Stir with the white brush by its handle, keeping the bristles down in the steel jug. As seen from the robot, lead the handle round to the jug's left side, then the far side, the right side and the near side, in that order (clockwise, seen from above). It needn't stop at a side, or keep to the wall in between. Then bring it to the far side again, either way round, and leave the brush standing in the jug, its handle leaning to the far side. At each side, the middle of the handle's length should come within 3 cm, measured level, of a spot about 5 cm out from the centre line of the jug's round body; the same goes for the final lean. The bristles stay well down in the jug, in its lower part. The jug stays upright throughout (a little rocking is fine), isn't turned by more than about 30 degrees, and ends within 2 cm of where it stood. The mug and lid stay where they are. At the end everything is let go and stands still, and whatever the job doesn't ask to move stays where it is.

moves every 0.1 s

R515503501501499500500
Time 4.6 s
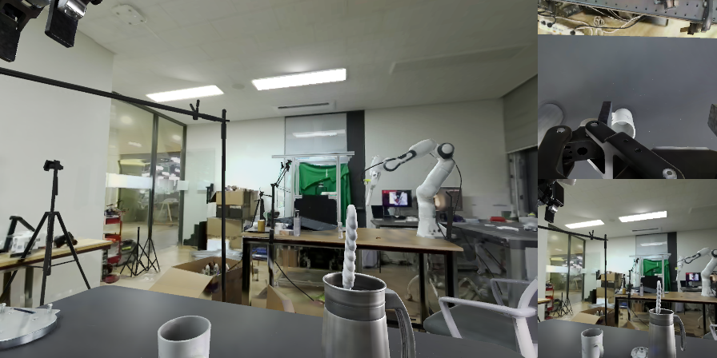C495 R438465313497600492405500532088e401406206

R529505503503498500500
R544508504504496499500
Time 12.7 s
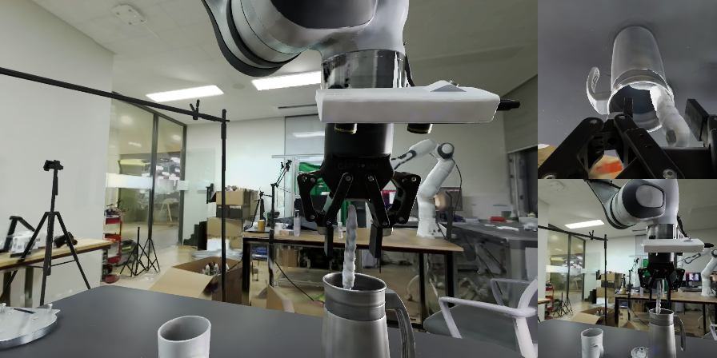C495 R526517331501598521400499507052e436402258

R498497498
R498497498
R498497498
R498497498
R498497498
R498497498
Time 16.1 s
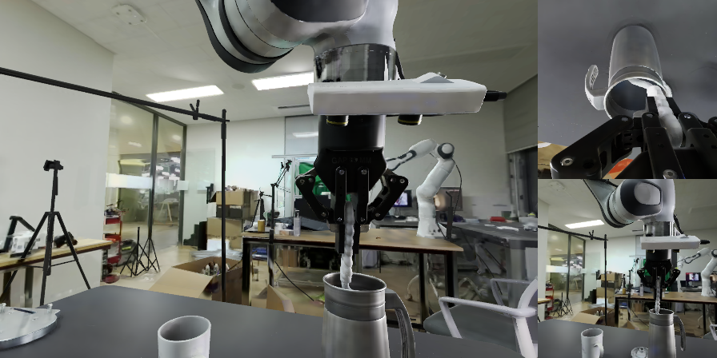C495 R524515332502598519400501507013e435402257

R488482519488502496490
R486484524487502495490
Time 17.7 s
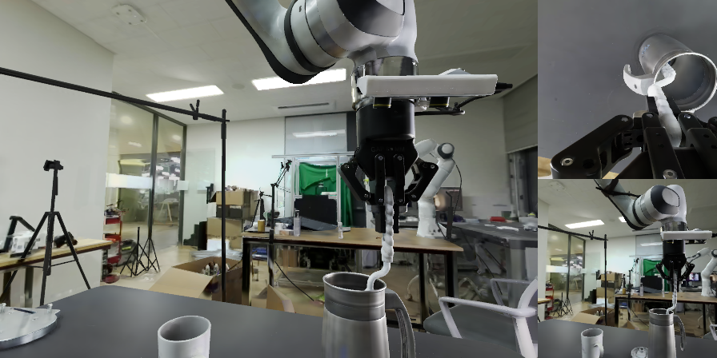C495 R541511338499600500400499508013e446411273

R478500468
R468498470501500500490
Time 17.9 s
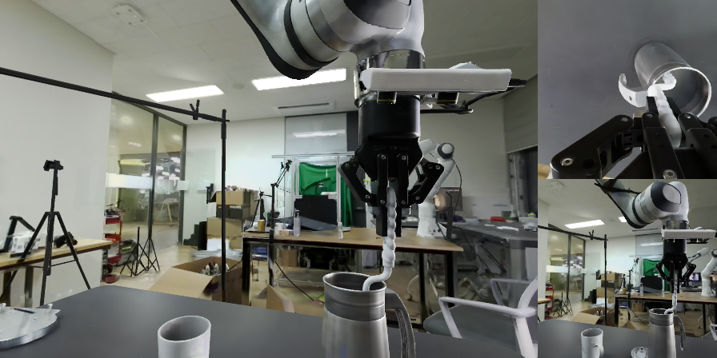C495 R539511334497600501400497508013e444409270

R462498478501500497490
R456498484500500496490
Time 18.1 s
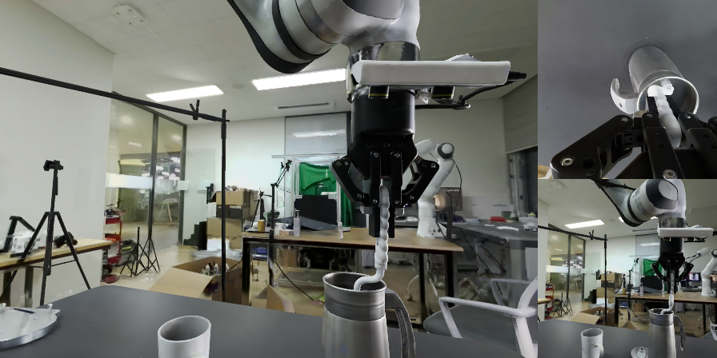C495 R535511332498600502400498507013e441407266

R454498496500501495490
R455499506499501495490
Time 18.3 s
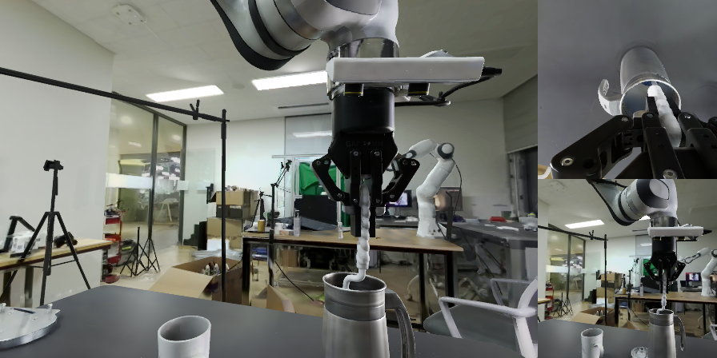C495 R528511332500600502400500507013e438404262

R463499517499501495490
R471500524498501495490
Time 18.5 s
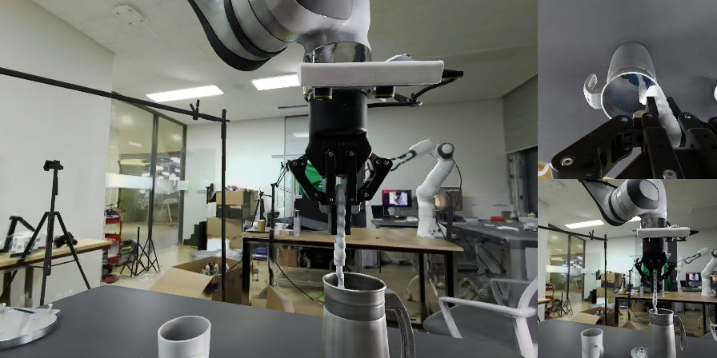C495 R522510335502600503400501506013e435403260

R485500530498502496490
R497501533497502496490
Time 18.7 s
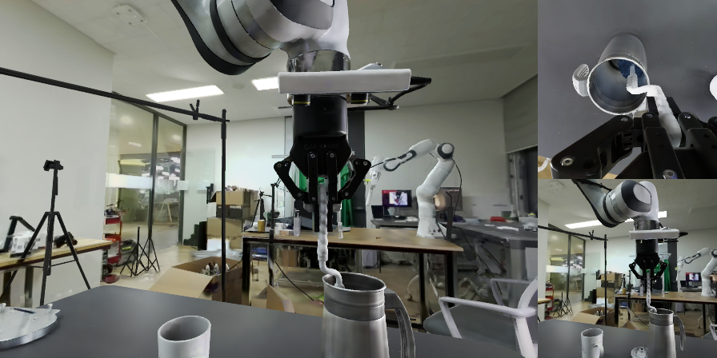C495 R518510340503600503400502506013e434403261

R512501533497502497490
R526502534496503498490
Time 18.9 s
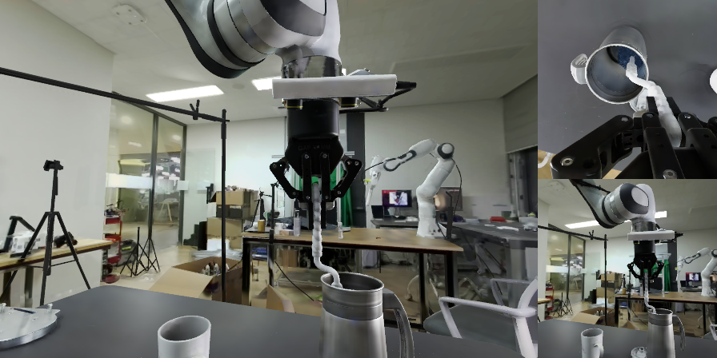C495 R518509344504600504400504505013e435403263

R536503528495503500490
R539504521495503503490
